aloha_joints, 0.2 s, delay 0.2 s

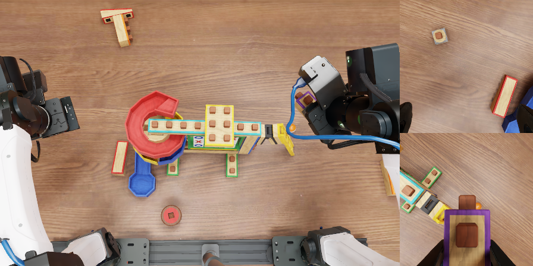R joints 10 73 88 -80 -5 -27, 267 -191 307, 41 15 -90, 58 -81 13, 31. L joints 20 78 74 -68 1 2, 273 345 221, 29 8 -95, 30 -95 1, 83. Camera 26 42 910, 31 -2 -95, -1 -100 2
[0.344, 1.360, 1.295, -1.193, 0.019, 0.036, 0.89, 0.169, 1.282, 1.538, -1.395, -0.083, -0.464, 0.33]

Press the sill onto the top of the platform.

[0.344, 1.360, 1.295, -1.193, 0.019, 0.036, 0.89, 0.309, 1.431, 1.659, -1.408, -0.242, -0.666, 0.00]
